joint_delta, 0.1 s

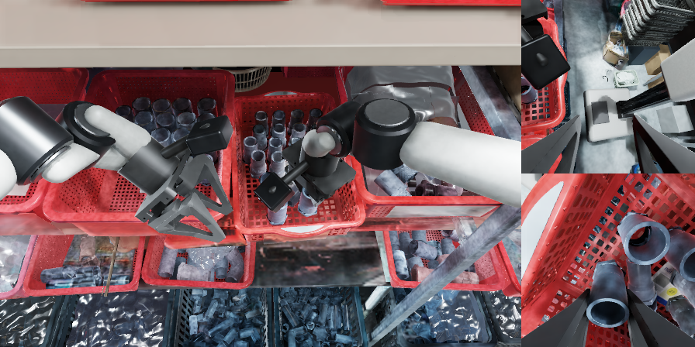R joints -74 26 -70 -91 -10 18 -80, 474 -5 70, 0 0 -100, 79 61 0, 33. L joints -71 71 -62 -106 49 18 -84, 367 138 180, -33 -70 -64, -93 14 33, 49. Camera 139 92 600, 58 -2 -81, -2 -100 1

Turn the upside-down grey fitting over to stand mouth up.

R507499493502496498509467 L500500500500500500500501
